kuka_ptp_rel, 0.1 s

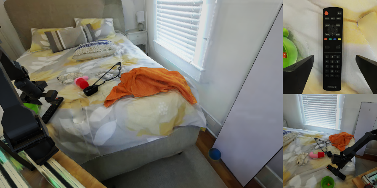R joints 70 125 70 -21 12 38, 381 -176 77, 16 -27 -95, -86 -51 0, 76. Camera -428 26 535, 47 -66 -58, -84 -53 -8

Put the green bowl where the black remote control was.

PTP_REL {A1 0.06, A2 -0.57, A3 0.09, A4 -0.69, A5 0.00, A6 0.05}
GRIP(76.2)
